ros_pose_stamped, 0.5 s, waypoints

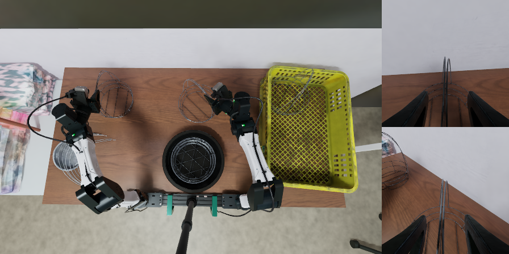R 485 -73 284, 66 66 -35, 71 -70 2, 43. L 482 446 292, 94 -6 -33, -8 -100 -2, 44. Camera 149 -1 1102, 22 1 -98, 2 -100 -1
right_pose: {position: {x: 0.4849, y: -0.0729, z: 0.2836}, orientation: {x: -0.755, y: -0.322, z: -0.530, w: 0.213}}
right_gripper: {position: 0.0432}
left_pose: {position: {x: 0.4821, y: 0.4461, z: 0.2918}, orientation: {x: 0.815, y: -0.038, z: 0.579, w: 0.012}}
left_gripper: {position: 0.0437}

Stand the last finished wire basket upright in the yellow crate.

right_pose: {position: {x: 0.5208, y: -0.0310, z: 0.2577}, orientation: {x: -0.759, y: -0.319, z: -0.525, w: 0.217}}
right_gripper: {position: 0.0444}
left_pose: {position: {x: 0.5432, y: 0.4481, z: 0.2573}, orientation: {x: 0.824, y: -0.023, z: 0.566, w: 0.014}}
left_gripper: {position: 0.0441}
